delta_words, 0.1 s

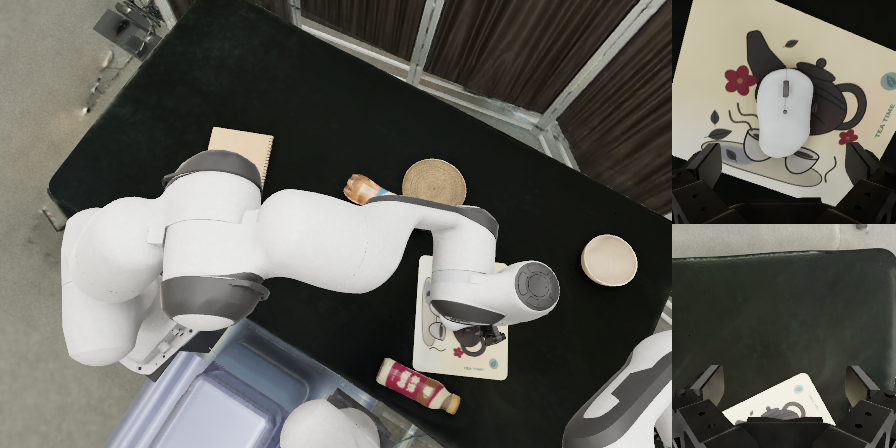R 502 830 -66, 0 100 0, -57 -1 -82, 85. L 284 1008 104, 0 100 0, 26 0 -96, 85. Camera 1124, 0 96 28, 100 0 0

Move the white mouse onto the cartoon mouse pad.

R right 0 tipaway 0 L right 4 down 2 tipaway 0 open 1
